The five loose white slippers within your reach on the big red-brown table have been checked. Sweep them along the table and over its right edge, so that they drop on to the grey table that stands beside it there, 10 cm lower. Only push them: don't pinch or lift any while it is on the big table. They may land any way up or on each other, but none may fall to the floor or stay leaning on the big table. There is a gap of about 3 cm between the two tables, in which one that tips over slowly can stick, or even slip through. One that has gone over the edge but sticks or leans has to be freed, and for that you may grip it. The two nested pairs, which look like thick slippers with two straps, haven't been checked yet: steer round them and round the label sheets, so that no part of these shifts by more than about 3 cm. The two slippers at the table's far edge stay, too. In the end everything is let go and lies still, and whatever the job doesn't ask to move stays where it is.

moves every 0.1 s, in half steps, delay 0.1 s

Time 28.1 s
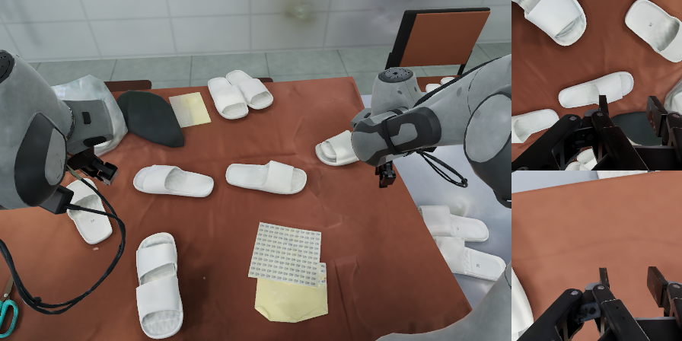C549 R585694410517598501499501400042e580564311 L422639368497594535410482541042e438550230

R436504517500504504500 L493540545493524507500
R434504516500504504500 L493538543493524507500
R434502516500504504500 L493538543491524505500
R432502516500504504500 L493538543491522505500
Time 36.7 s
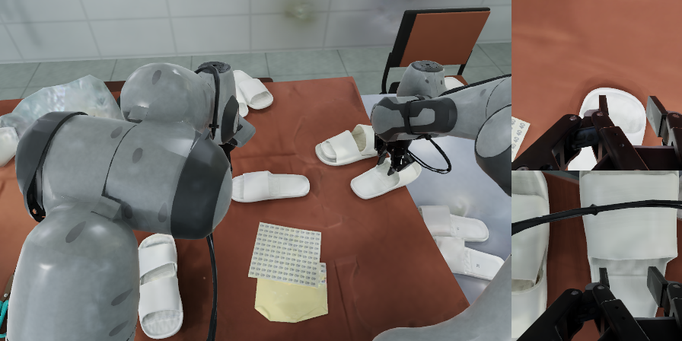C549 R596703428500600500545500410042e595582322 L479696415499600499477500597042e466573312

hold
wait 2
R491472495 L480500496500482500500
R481444490 L459500493500466500500
R459454475 L453500492500468500500
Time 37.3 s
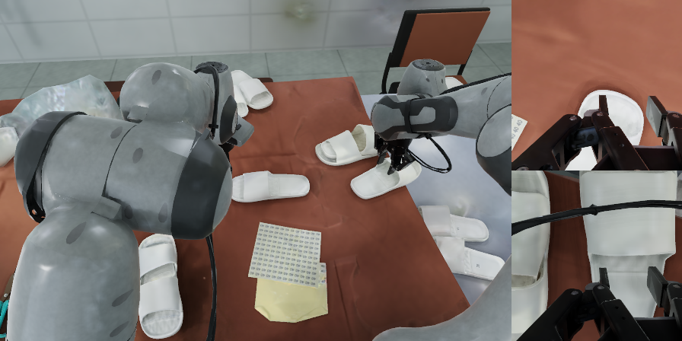C549 R595700428500600500544500410042e594580321 L476696415500600499468501595042e466573312

R442486465 L466500496502474500500
R435514466 L474500497502476500500
R441506471 L470500497500474500500
R443494469 L466500494500474500500
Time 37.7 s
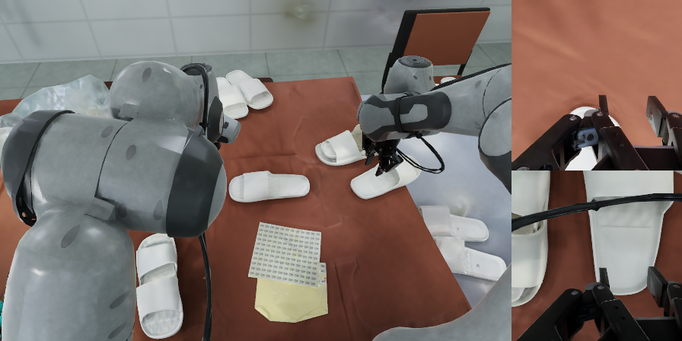C549 R583697421499600500545500411042e590573317 L468696414500600499449500586042e465571311

R439496467 L466500494500476500500
R439508467 L464500494500470500500
R441516469 L456500495500466500500
R464512482 L470500497502478500500
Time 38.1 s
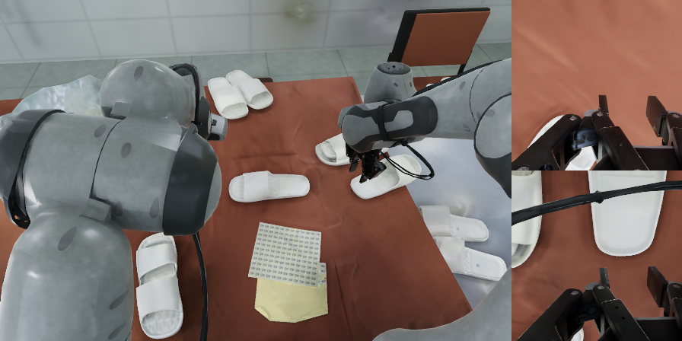C549 R570697414500600500545500411042e585569315 L460696413500600499431501572042e463571310

R489502495 L472500495502478500500
R506496503 L464500494500466500500
L449500492500462500500
L450500494500462500500
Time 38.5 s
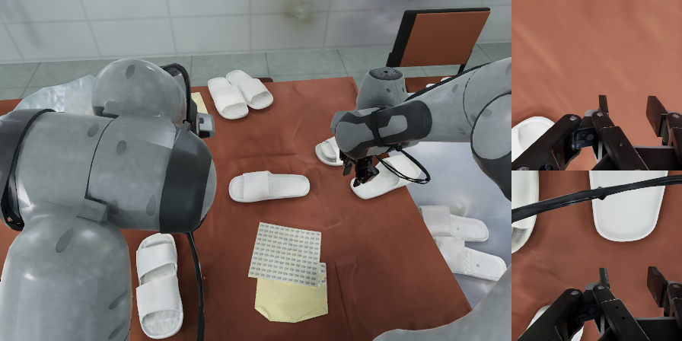C549 R567698413500600500544500410042e584568314 L452696412500600499417500555042e462570310

L455500493500462500500
L454500495500464500500
L452500494500464500500
L453500492500462500500
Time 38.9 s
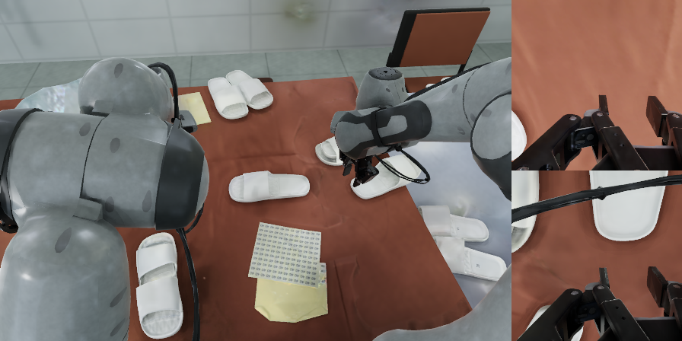C549 R567698413500600500545500410042e584568314 L442696410500600499404500529042e460569310

L453502492500462500500
L453502492500462500500
L452502494500462500500
L454502495500462500500
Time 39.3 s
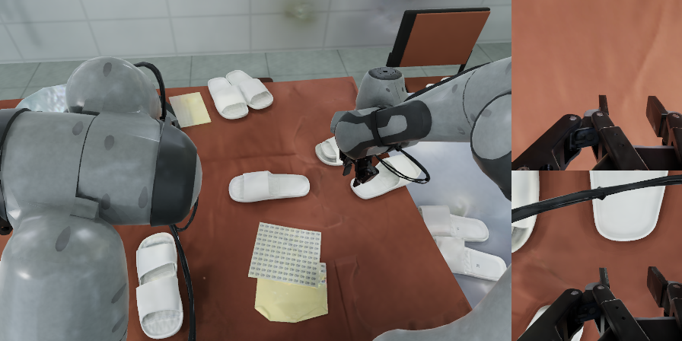C549 R567698413500600500545500410042e584568314 L433696409500600499400500503042e458569310

L452502494500464500500
L452502494500464500500
L452502494500462500500
L452502494500462500500
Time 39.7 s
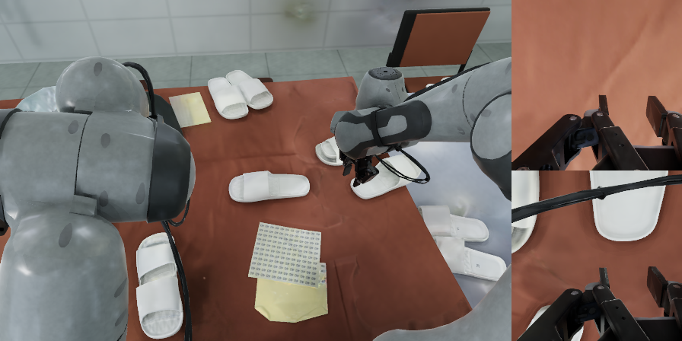C549 R567698413500600500545500410042e584568314 L421696408500600500404500471042e456570311

L452502496500462500500
L452502496500462500500
L452502496500464500500
L452502496500464500500
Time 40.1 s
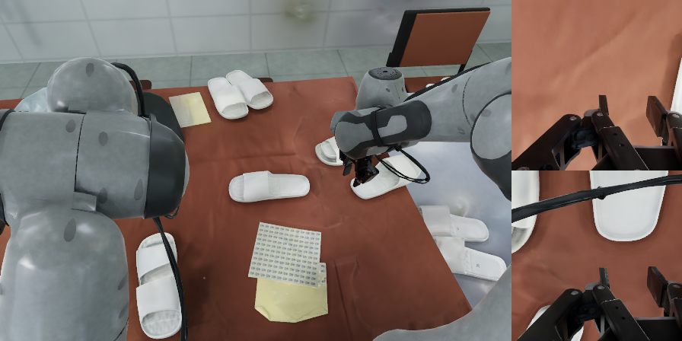C549 R567698413500600500545500410042e584568314 L411696406501600500417500444042e454571313

L452500496498462500500
L452500496498462500500
L452500496500462500500
L452502496500462502500
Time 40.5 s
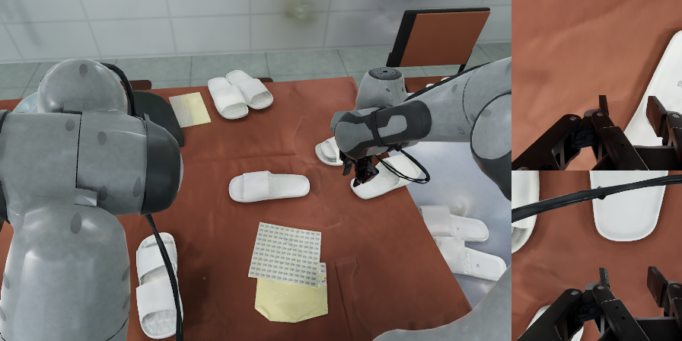C549 R567698413500600500545500410042e584568314 L402696405501600499434500425042e452572314

L452504496500464502500
L454502499500464500500
L450502494500462498500
L450500494498462500500
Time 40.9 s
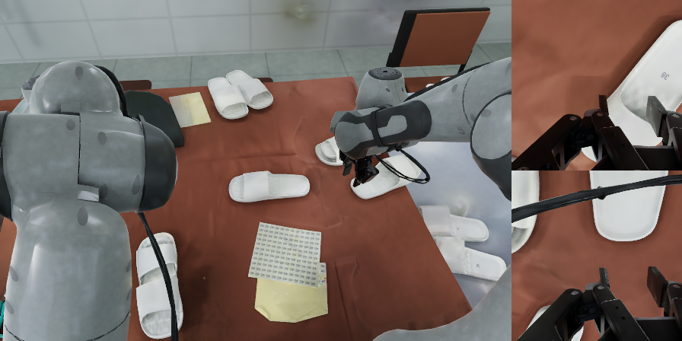C549 R567698413500600500545500410042e584568314 L392696404500600500458500409042e451574316

L452502496498462500500
L454502499500462500500
L450502496500462500500
L450500494500462500500
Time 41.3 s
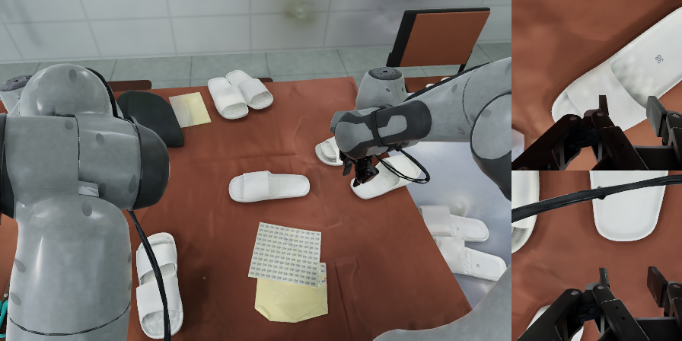C549 R567698413500600500545500410042e584568314 L380696402501600500490500401042e447577319

L454502497500464500500
L452504496500464500500
L450502496498462500500
L452500498498464500500
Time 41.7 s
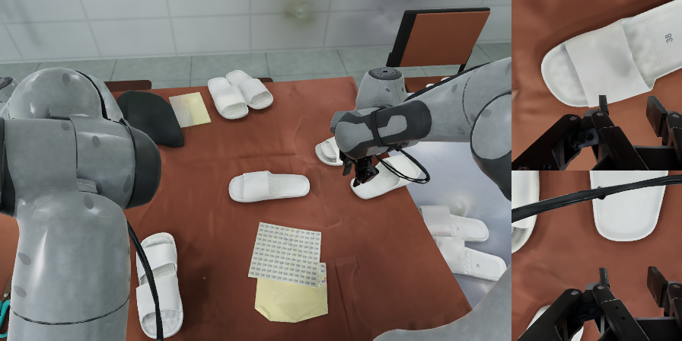C549 R567698413500600500545500410042e584568314 L370696401500600500519500402042e444580321

L472502501500480500500
L478502499500482500500
L476502497500478500500
L468502496500480500500
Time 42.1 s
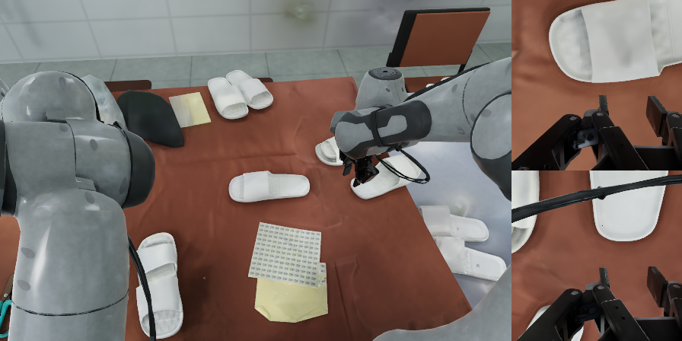C549 R567698413500600500545500410042e584568314 L363696400500600500537500407042e441583322

L478502499500486500500
L486506500500488500500
L490508501498490500500
L484508498498490500500
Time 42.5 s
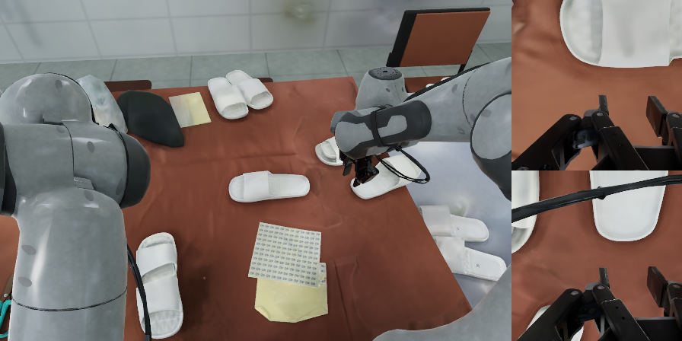C549 R567698413500600500545500410042e584568314 L359696400500600500546500411042e440584323

L484506500500490500500
L486506500500490500500
L488508501500490500500
L492506501
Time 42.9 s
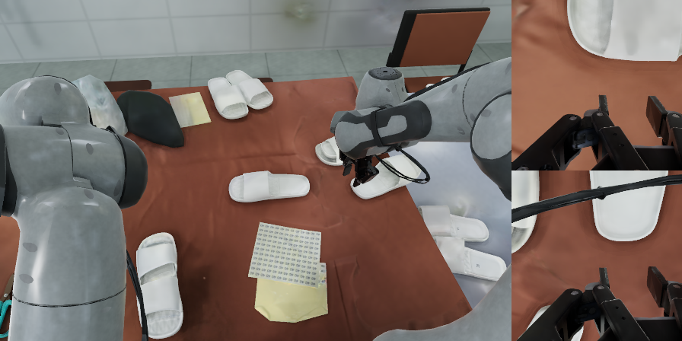C549 R567698413500600500545500410042e584568314 L356698399500600500554500416042e438586324

hold
hold
hold
R501528490
R502558480500496500500
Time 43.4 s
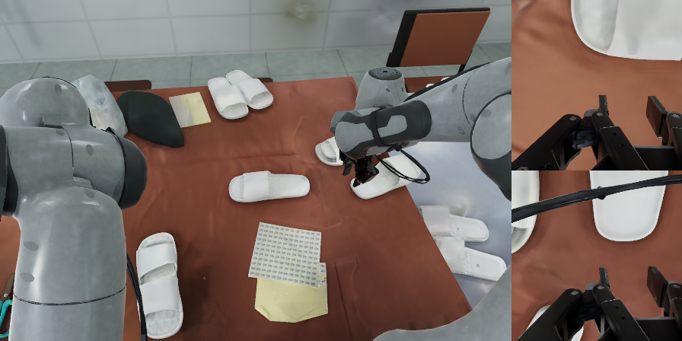C549 R567698413500600500544500410042e584569315 L356698399500600500555500416042e438587325

R500550484
R504534498
R509526507
R511534505
